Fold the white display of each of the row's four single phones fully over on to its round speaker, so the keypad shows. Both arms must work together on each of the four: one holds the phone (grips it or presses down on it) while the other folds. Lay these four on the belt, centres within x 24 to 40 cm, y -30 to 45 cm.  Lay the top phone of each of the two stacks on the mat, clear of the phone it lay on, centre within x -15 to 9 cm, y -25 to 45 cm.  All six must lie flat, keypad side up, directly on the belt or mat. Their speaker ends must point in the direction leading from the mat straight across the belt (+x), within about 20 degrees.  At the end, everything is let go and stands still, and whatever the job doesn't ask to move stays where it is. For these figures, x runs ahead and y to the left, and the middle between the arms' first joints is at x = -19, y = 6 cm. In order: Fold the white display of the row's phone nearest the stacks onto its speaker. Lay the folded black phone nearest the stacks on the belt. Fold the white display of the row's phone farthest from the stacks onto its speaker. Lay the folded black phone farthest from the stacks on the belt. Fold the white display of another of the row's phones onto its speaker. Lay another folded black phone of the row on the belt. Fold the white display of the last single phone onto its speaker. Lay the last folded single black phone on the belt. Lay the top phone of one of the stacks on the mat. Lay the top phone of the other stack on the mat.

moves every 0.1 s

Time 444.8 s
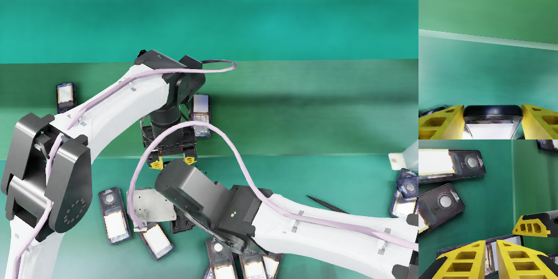C563 R476665306443572541498450586018 L480679328502597475599502516045

R479506479488509501540 L471485531509503501500
R478506480489509500523 L474485531509504500500
R476504477489509501500 L471486532509504501500
R477504476489510501500 L470487532508505501500
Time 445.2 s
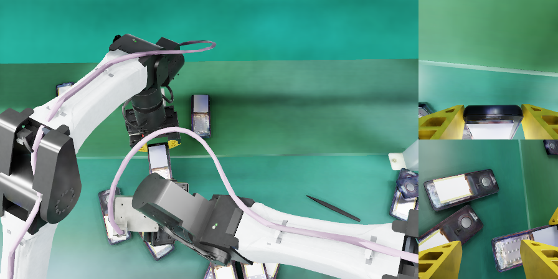C563 R469664300443573537505458591050 L471676338502598482599501515045

R479505479489510501500 L472489529507505501500
R481505480489510501500 L471492530507505501500
R482506482488511501500 L470496530506505502500
R484506485489510500500 L472499528505505502500
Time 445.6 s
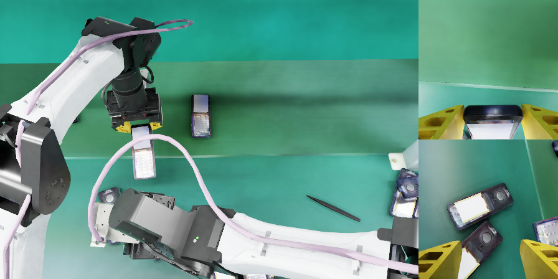C563 R463663294443575534513467593050 L462672347502599490599499513045

R485507486489510500500 L471499530506505502500
R487507487489510500500 L470498530506505502500
R490508488490509500500 L473497529506505502500
R493509491493506499500 L471497530507505502500
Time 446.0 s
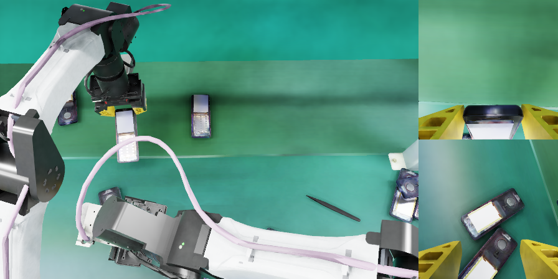C563 R459662291443576532521476595050 L453671357501600496599500511045

R496509494495504499500 L469497530507505502500
R496509497497503498500 L472498527506505502500
R496509497498502498500 L467497524507505502500
R496509497498501498500 L463497518508505501500
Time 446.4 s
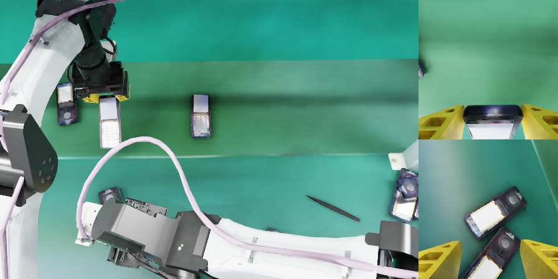C563 R459662290444576532524478595050 L443670364500600501600500508045

R496508497 L472499512506505501500
R497507497 L478500523510504501500
R498504498 L485496538516505500500
L491496537516504500500
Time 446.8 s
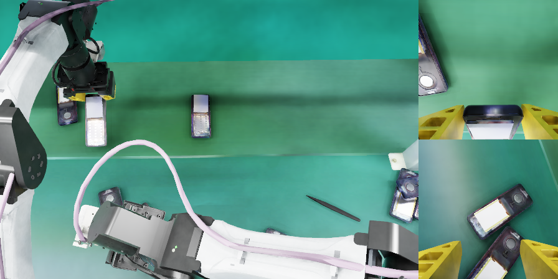C563 R458664289445578531524479595050 L436672367499600505600500505045

L496505536513503500500
L498515532509502500500
L499527529506502500500
L499532524504501500500
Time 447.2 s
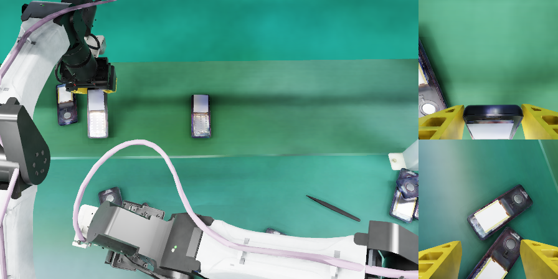C563 R458664289445578531524479595050 L435677374500599510600500503045

L499524519504501500500
L499518519505500500500
L500518518505500500500
L500521519505500500500
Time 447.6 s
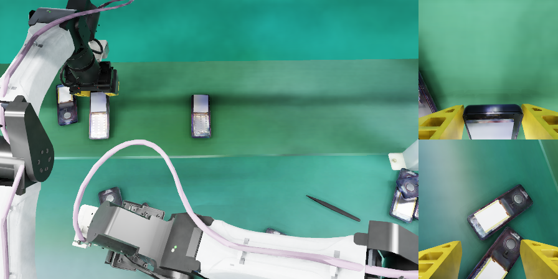C563 R458664289445578531524479595050 L435682375499600510600500503046

L500521519505500500500
L499519518505500500500
L499516517505500500500
L500512514504500500500
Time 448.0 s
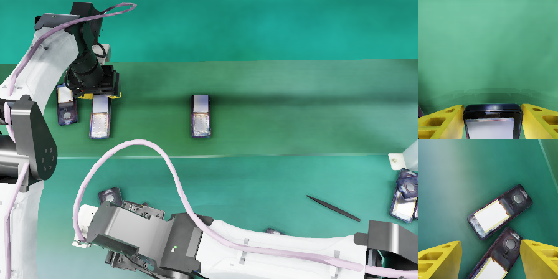C563 R458664289445578531524479595050 L435686377499600509600500503046

L502510510503501500500
L503509507502501500500
L503507505501501500500
L503507505501501500519
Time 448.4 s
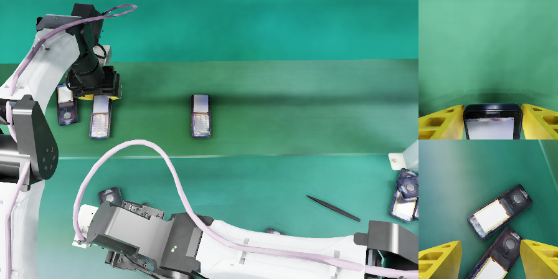C563 R458664289445578531524479595050 L435687377499600509600500503049

L503507506501501500519
L503506506502501500512
L503504507
L502502505
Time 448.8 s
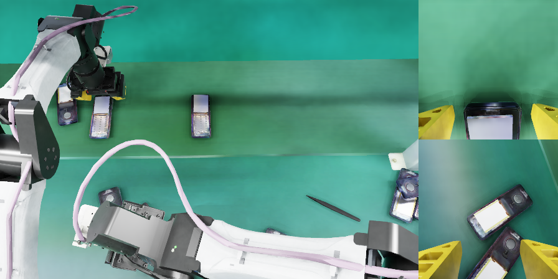C563 R458664289445578531524479595050 L435688377499600509600500503064

L501502504
L501502502
L500502501
L500503499
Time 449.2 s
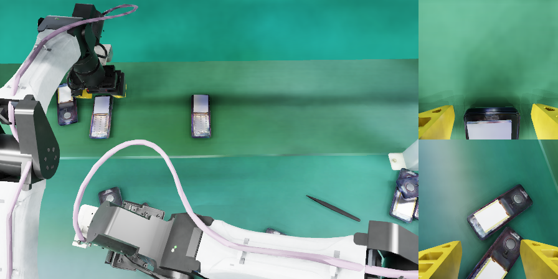C563 R458664289445578531524479595050 L435688378500599511600500503064

L499503498
L500502498
L499502498
hold
